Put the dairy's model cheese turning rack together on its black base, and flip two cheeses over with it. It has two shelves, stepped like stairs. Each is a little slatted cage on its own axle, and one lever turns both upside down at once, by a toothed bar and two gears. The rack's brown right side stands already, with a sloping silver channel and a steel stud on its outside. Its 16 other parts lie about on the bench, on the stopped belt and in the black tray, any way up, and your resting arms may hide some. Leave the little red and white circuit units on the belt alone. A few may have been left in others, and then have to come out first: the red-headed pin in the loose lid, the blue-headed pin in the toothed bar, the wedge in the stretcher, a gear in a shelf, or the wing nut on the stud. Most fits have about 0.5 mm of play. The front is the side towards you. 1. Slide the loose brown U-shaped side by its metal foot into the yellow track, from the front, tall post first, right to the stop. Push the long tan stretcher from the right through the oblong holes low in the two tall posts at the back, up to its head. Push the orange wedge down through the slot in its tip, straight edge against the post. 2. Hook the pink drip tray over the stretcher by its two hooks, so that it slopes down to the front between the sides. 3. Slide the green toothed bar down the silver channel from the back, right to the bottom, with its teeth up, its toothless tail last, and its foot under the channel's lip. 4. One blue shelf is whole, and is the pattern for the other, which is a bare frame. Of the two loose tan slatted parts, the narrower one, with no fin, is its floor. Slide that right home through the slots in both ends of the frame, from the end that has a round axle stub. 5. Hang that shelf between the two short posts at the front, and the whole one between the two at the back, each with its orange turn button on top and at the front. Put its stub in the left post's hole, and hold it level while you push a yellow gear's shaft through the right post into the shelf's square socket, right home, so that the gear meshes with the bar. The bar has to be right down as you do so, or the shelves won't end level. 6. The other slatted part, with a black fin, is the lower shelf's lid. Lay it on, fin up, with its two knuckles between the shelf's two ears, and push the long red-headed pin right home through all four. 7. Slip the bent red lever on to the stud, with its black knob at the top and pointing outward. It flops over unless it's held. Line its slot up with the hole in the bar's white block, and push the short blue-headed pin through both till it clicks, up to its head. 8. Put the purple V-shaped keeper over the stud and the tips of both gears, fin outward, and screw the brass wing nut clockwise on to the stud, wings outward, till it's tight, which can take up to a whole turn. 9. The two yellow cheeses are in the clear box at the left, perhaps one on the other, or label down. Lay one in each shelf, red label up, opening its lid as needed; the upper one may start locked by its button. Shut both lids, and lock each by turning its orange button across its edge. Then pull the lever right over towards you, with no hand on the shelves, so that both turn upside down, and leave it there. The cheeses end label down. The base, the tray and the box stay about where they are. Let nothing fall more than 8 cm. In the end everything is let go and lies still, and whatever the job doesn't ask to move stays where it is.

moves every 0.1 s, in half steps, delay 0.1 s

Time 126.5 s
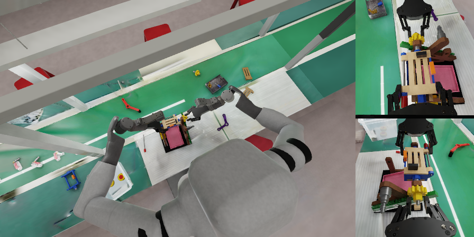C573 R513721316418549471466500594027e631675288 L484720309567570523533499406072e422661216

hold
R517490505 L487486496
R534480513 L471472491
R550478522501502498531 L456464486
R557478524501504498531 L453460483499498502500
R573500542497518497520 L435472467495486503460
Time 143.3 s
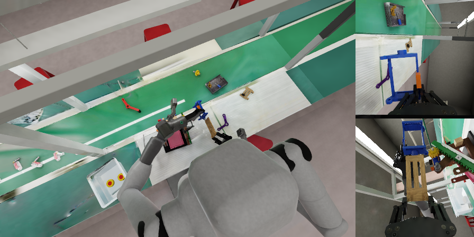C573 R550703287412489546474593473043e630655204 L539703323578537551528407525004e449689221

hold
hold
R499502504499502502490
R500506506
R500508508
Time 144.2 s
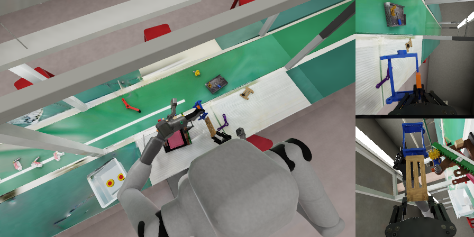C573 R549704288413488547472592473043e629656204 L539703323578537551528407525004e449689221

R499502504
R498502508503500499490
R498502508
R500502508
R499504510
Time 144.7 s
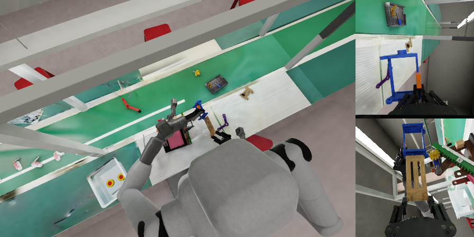C573 R549704289412487547472592473043e629657205 L539703323578537551528407525004e449689221

R500502508
R500502508
R497502510e509506511
R498502508e509504511
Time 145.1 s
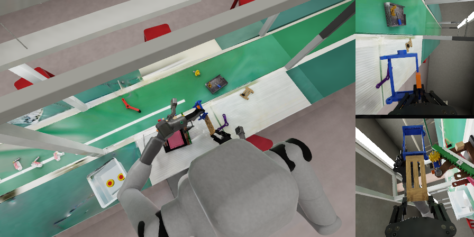C573 R549704291413487547473592474043e629658205 L539703323578537551528407525004e449689221

R498502508
R498502512
R499502510
R500500506
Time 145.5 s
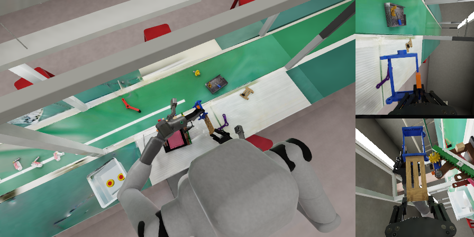C573 R548704292412488546473592473043e630659207 L538703324578537551528407526004e449689221

hold
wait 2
R499502510500498500490
R496504520
R494504525
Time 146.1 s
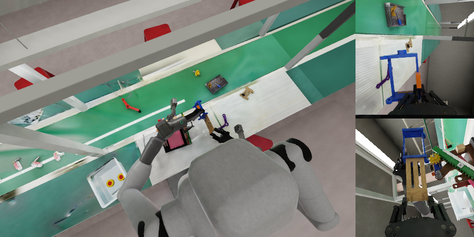C573 R548705294412488546473592473043e630661208 L538703324578537551528407526004e449689221

R492504527
R491504529
R489504528
R490504526e507520525
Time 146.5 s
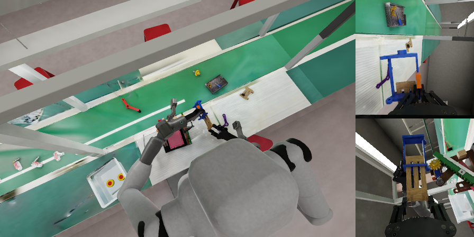C573 R546706299412488546473592473043e629665211 L538703324578537551528407526004e449689221

R490504526e509518526
R489504528
R491504529
R489504528
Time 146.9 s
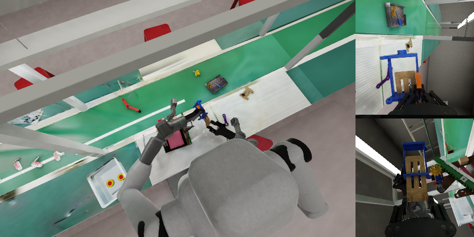C573 R544707304412488546473592473043e630669215 L538703324578537551528407526004e449689221

R489504528
R495502517
R498500506
hold
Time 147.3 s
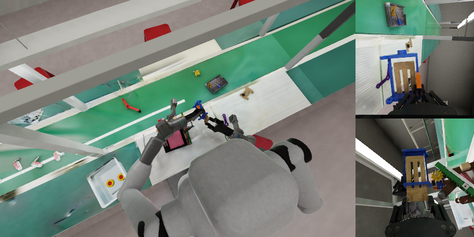C573 R542707309412488546473592473043e629672217 L538703323578537551528407526004e449689221

hold
R499500504500500500506
R496500505501502498500
R496502507
R496502507
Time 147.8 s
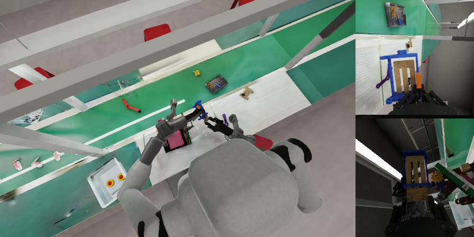C573 R542707309412488546473593473044e629672218 L538703323578537551528407526004e449689221

R498502508
R498502508
R497502510
R495502509
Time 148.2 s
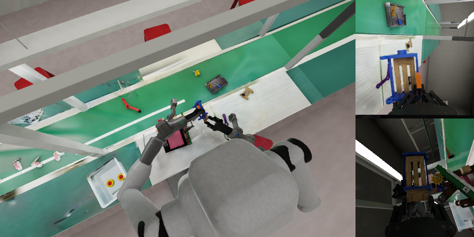C573 R541708311412488546473593474044e628673218 L538703323578537551528407526004e449689221

R496502507
R498502508
R497502510
R495502509
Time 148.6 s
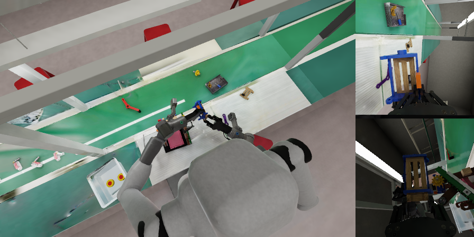C573 R541708312412488546473593474044e628675219 L538703323578537551528407526004e449689221

R497500503
hold
hold
hold
R500500500500500500514
